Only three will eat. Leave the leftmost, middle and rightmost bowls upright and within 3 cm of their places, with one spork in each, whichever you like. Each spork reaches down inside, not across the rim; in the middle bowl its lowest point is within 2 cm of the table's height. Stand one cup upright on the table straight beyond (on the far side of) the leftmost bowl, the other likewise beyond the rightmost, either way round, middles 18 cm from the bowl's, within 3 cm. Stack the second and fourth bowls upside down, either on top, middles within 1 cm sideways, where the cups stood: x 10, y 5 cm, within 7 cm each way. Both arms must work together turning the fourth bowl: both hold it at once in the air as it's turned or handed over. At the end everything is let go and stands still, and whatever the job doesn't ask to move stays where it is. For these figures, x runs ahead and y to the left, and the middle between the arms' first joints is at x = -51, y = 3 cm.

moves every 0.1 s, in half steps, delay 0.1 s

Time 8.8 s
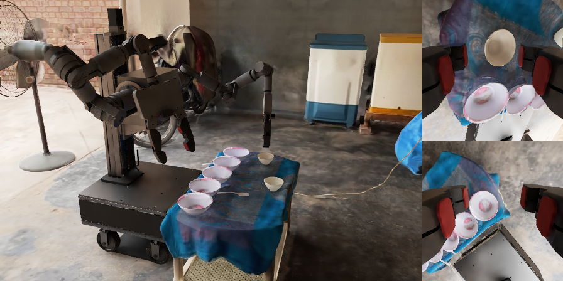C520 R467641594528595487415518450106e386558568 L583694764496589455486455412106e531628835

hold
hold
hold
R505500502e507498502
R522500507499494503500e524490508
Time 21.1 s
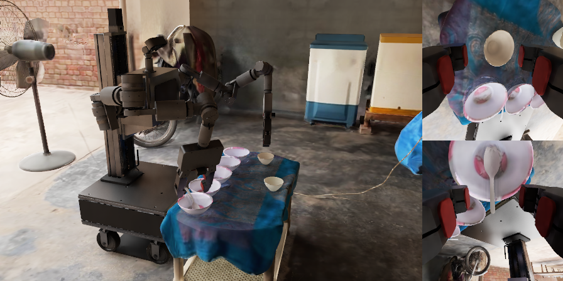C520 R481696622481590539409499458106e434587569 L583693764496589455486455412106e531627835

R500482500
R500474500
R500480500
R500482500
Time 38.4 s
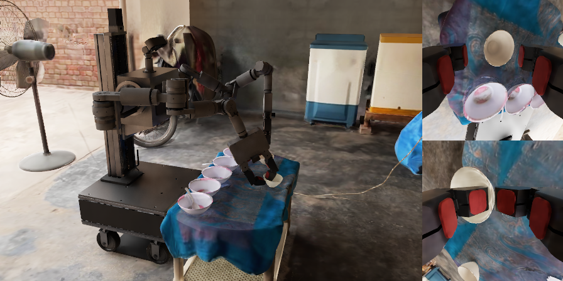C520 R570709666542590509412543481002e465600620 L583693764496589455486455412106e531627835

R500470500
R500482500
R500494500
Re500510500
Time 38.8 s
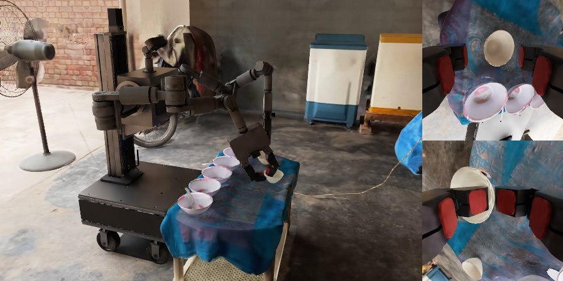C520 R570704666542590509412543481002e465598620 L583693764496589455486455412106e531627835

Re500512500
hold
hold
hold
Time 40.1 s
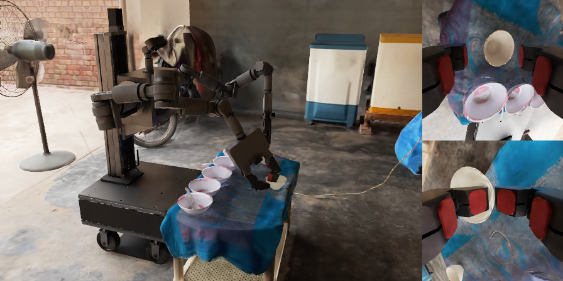C520 R568700633548587508422547459002e455587594 L583693764496589455486455412106e531627835

R379524352499486503500e393444390
R360530374506492504500e384454401
R353530408512498504500e381464417
R360528440514500504500e387476434
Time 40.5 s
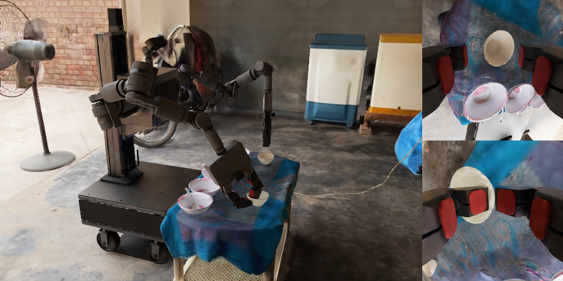C520 R542706605546588512425545452002e434576573 L583693764496589455486455412106e531627835

R382522468515502501500e403486449
R412516485513504500500e425492467
R450506497508502499500e455496482
R481500500e483498493
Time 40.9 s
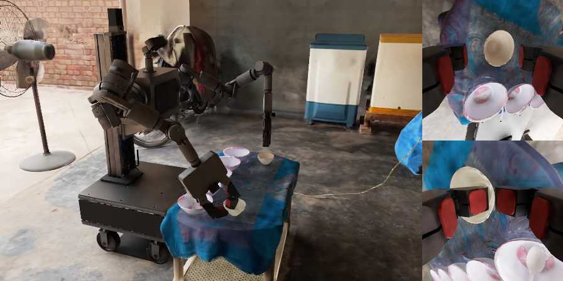C520 R519711597544588519423548458002e416573563 L583693764496589455486455412106e531627835

hold
hold
hold
hold
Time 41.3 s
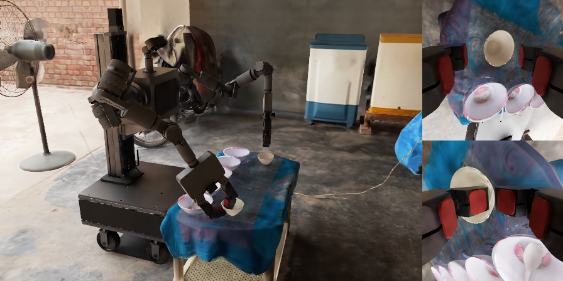C520 R518710598545587520424549458002e415572563 L583693764496589455486455412106e531627835

R503510501496502501500
R502520499492504503500
R503516501
R501512502
R496498499500498500519
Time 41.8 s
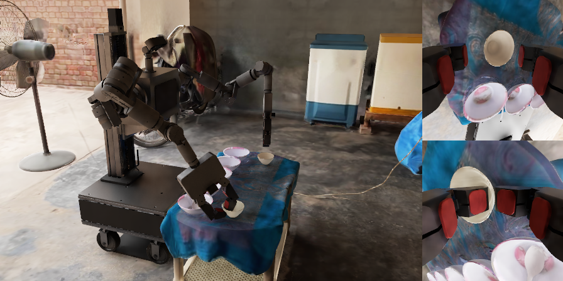C520 R519713598544588517423547458002e419570566 L583693764496589455486455412106e531627835

R492488496500498500519
R490482495500500500526
R490476497502500499524
R488476496500500500513
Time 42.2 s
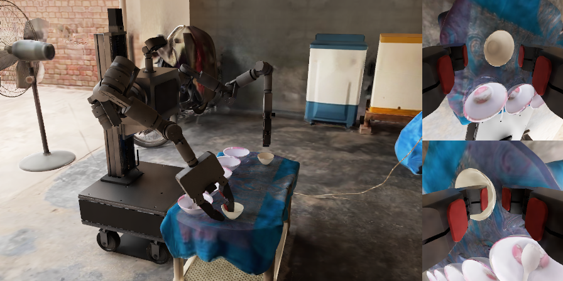C520 R517711597544588517423547457027e416569565 L583693764496589455486455412106e531627835

R488476496500502500525
R490474495499500498540
R490474495500500500540
R493484498500500500532
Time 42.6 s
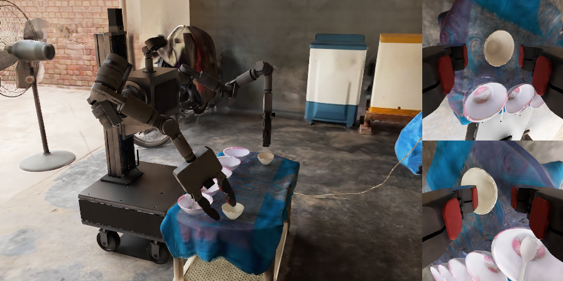C520 R515706596545588517423547457077e411568564 L583693764496589455486455412106e531627835

R495484498500500500538
R500476500500500500513
R500482500
R501480502
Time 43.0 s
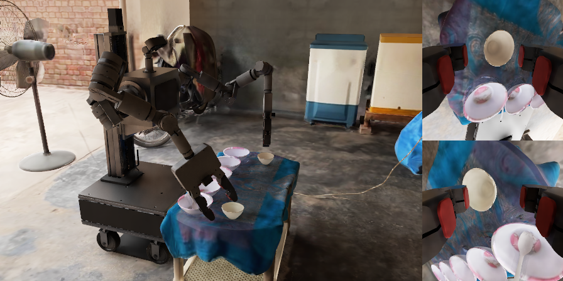C520 R514702596544588517423547457106e408566564 L583693764496589455486455412106e531627835

R500476500
R500482500
R500480500
R500474500
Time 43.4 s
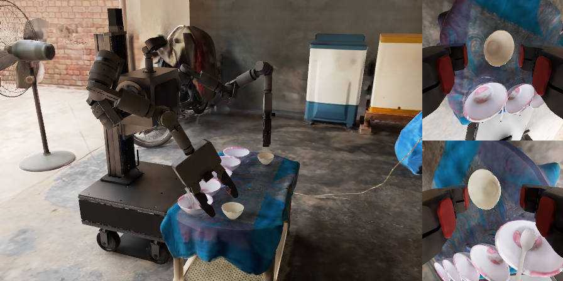C520 R514698596544588517423547457106e406565564 L583693764496589455486455412106e531627835

R500482500
R500494500
hold
hold
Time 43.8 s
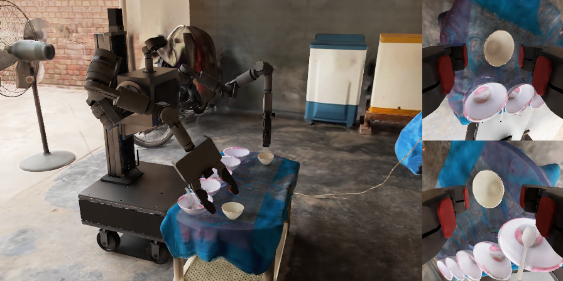C520 R514694597545588517423547457106e405564564 L583693764496589455486455412106e531627834

hold
L493500492502506499500e502500493
L478500474503522497500e508494474
L457500452504542494500e512486449
L442494438506558492500e516476431
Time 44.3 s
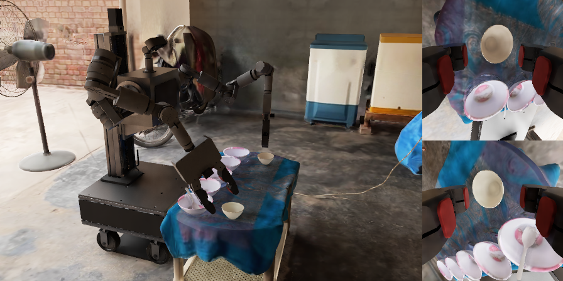C520 R514695597545588517423547457106e405565564 L579694760492590457476456413106e532626830

L433488437507566491500e515468418
L435482442507568491500e512462415
L443480454507564491500e506460421
L454482467507552491500e501468438
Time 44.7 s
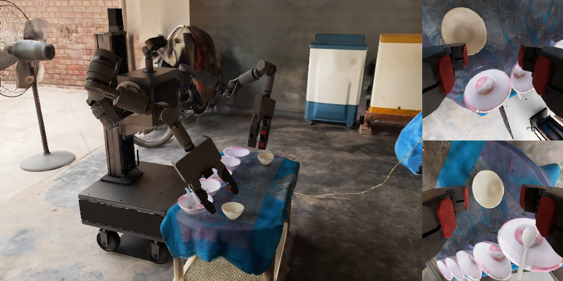C520 R514695597545588517423547457106e405565564 L566692748480593468436463432106e535620815

L472488482504532494500e499482462
L489494493501512497500e500494487
hold
hold
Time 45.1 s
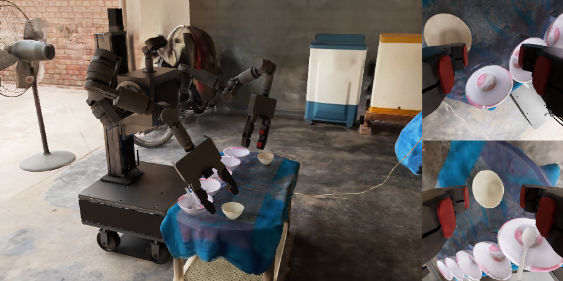C520 R514695597545588517423547457106e405565564 L561690745478594475423467446106e535616807

hold
hold
L488506491502510499500e497500486
L463522468506536494500e491502452
L434534441509566488500e482502413
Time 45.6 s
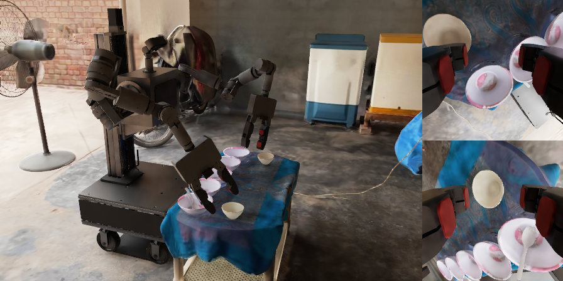C520 R514695597545588517423547457106e405565564 L559691744478595477419469450106e534616804

L418536425510584486500e468498386
L419528427512588485500e458494383
L432518439510576486500e458490400
L456508460506550492500e469494437
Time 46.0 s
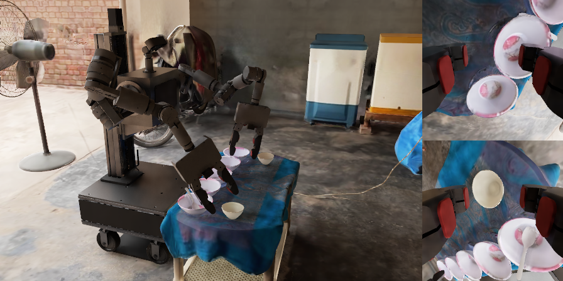C520 R514695597545588517423547457106e405565564 L543698729480598497402480502106e529615785

L483502483503520497500e486496473
hold
hold
hold
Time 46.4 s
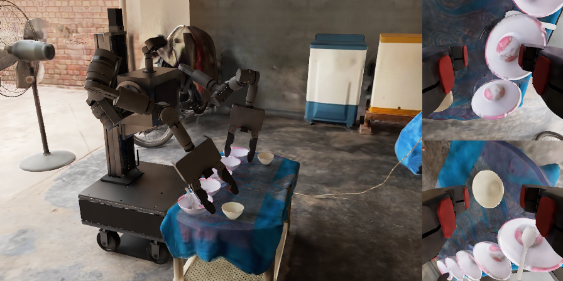C520 R514695597545588517423547457106e405565564 L539698726482598502403482517106e525615778

hold
L499512503500500500479
L499522504500500500479
L499522504500500500515
L500524506500500500481
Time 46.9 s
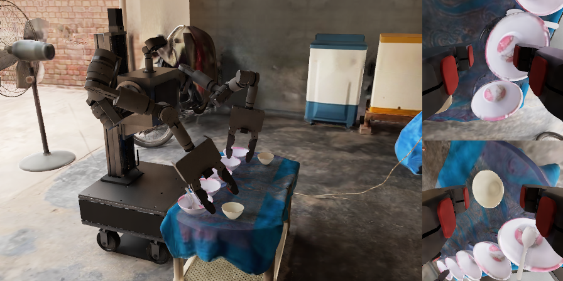C520 R514695597545588517423547457106e405565564 L539701727483598502403482517087e525616778

L500526506500500500487
L499520504500500500526
L499520503500500500487
L499526503500500500505e507508514
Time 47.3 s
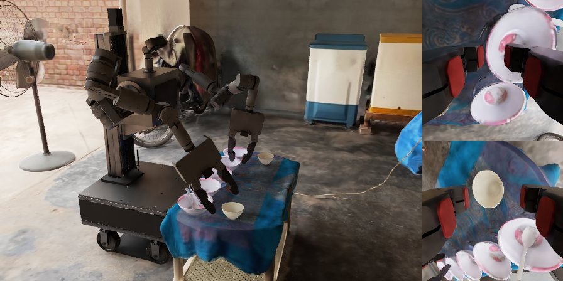C520 R514695597545588517423547457106e405565564 L539705728483598502403483517056e525620780

L497520503500500500508e507504514
L496518501500500500492
L496524501500500500510
L496520499500500500493
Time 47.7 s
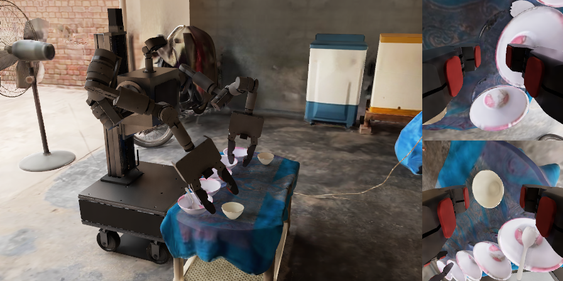C520 R514695597545588517423547457106e405565564 L539709728483598502403483517054e526622782

L496518501500500500493
L496522501
L497516499500500500460
L497506499500500500469
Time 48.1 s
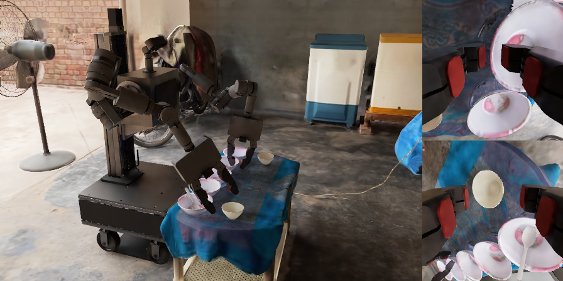C520 R514695597545588517423547457106e405565564 L538714728483598502403483517026e526625783

hold
hold
hold
hold
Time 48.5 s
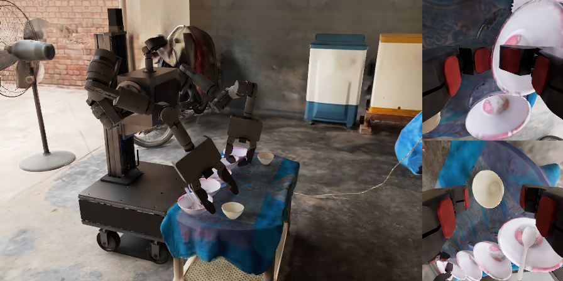C520 R514695597545588517423547457106e405565564 L538714728483598502403483516002e526626783

L500494500
L503486501
L501478502e507476502
L500472500e509474501
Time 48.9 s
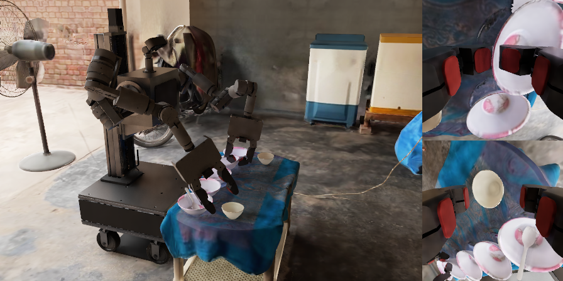C520 R514695597545588517423547457106e405565564 L538712728483599502403483517002e526625783

L498482501
L500482500
L500476500
L498482501
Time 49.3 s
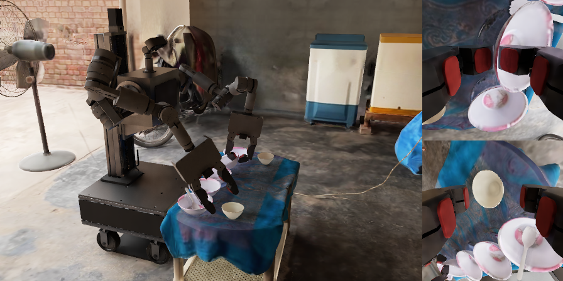C520 R514695597545588517423547457106e405565564 L538708729483599502403483517002e527621783

L497480499
L498474501
L500480500
L500482500
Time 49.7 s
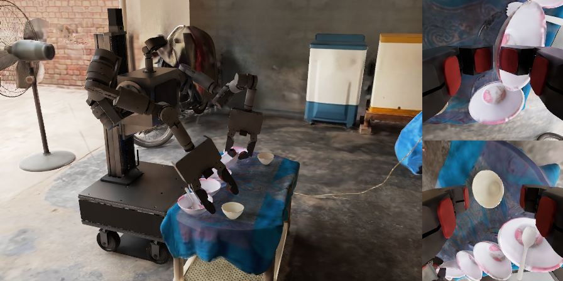C520 R514695597545588517423547457106e405565564 L538704729483599502403483517002e527618783

L497476499
L500480500
L500492500
hold
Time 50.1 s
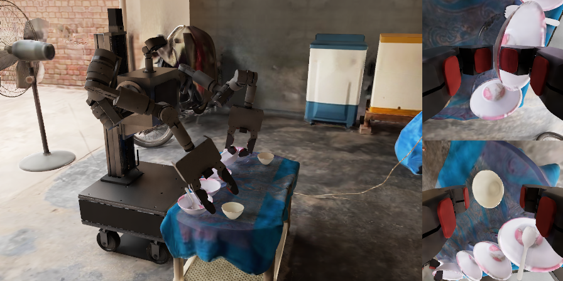C520 R514695597545588517423547457106e405565564 L538700728484599502403483517002e527616782

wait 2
L497500499499502503499e500498500
L497498497495504504499e501498504
L497496491492510507499e505498509
L495494485486516509499e507496513
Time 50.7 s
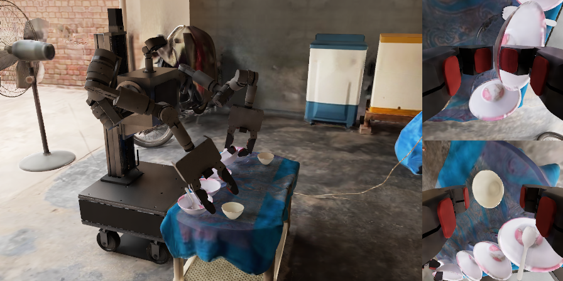C520 R514695597545588517423547457106e405565564 L538700728481598501404481519002e528616783

L493490479481520511499e509498520
L493486473477522512499e510498522
L495482468472524512499e511498524
L498474465466526512499e512498528
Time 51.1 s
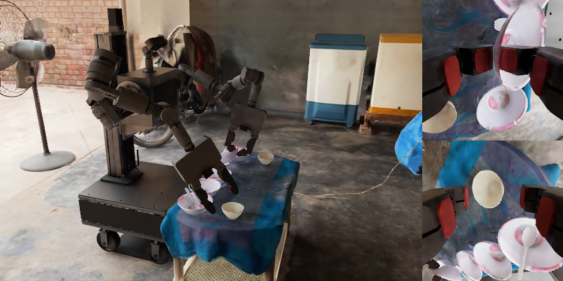C520 R514695597545588517423547457106e405565564 L536697723473596490410478537002e529615787

L503468461463528509499e511498532
L506462457460528506499e511496532
L511454454456526503499e511496532
L518448455456524501499e510496533
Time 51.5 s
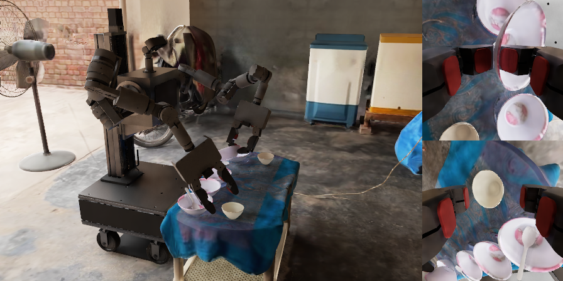C520 R514695597545588517423547457106e405565564 L537690715464589471421487559002e532615793

L523440456454524497499e509494531
L528436458455522493499e509496531
L531436461456518490499e507498531
L533438467460514489499e506498530
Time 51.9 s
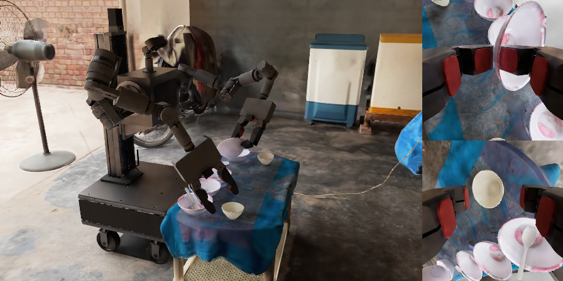C520 R514695597545588517423547457106e405565564 L542678706460577451432511573002e534614799

L532440472464512489499e505498526
L531444479469510490499e503496520
L526452482473506490499e503500520
L519466489480504492499e502504516
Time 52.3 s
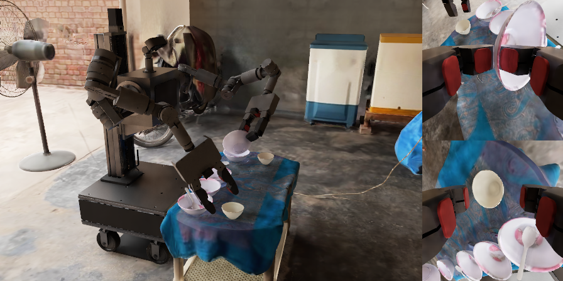C520 R514695597545588517423547457106e405565564 L548666701461566436440534572002e534613804

L513478493488502496499e501500508
L506492498e501498502
hold
hold
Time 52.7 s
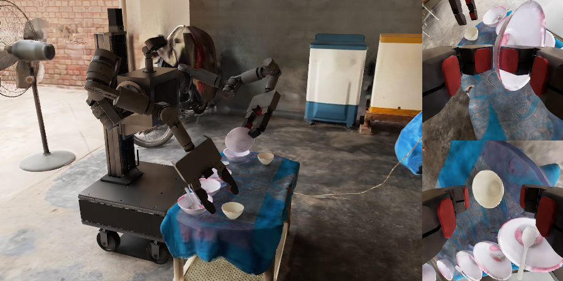C520 R514695597545588517423547457106e405565564 L550662700462563432442541571002e535613806

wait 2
L502506493497502497499e499506498
L508520474490504491499e496528499
L515536452482504485499e492556503
L517550435471504478499e484584508
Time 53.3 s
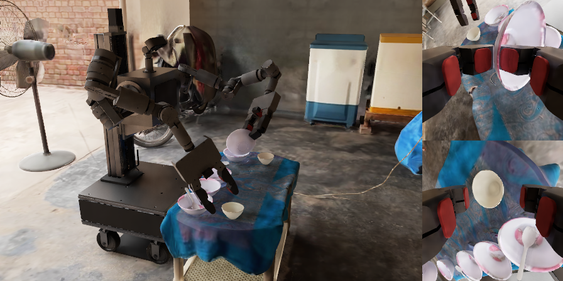C520 R514695597545588517423547457106e405565564 L552665696463561429445547569002e534618806

L519558423465504472499e475606513
L517562417461502469499e462614513
L519556421459498463499e450620520
L516548433461494461499e437622525
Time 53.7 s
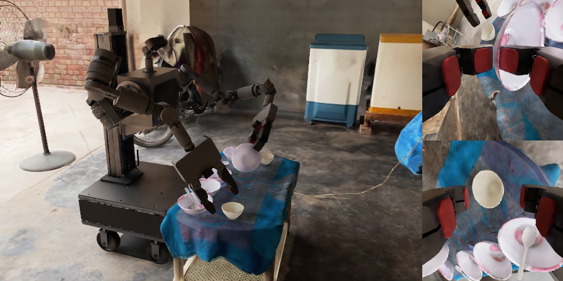C520 R514695597545588517423547457106e405565564 L556676680474547416460574554002e528638809

L515536448463490460499e425614529
L519526464465486461499e418604531
L519518481470484464499e416590532
L520510495475482466499e420574531
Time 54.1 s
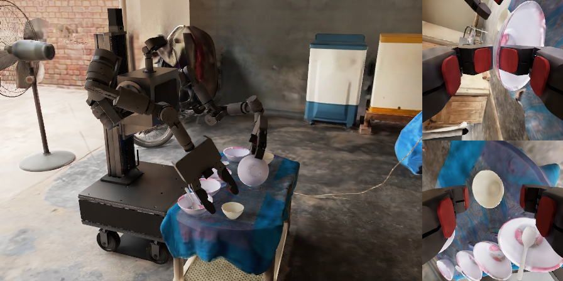C520 R514695597545588517423547457106e405565564 L560682670492528404483594529002e513661814

L517504505482482473499e427558528
L512502511486486479499e443540520
L507502508492492488499e466522512
L504504505e487508505
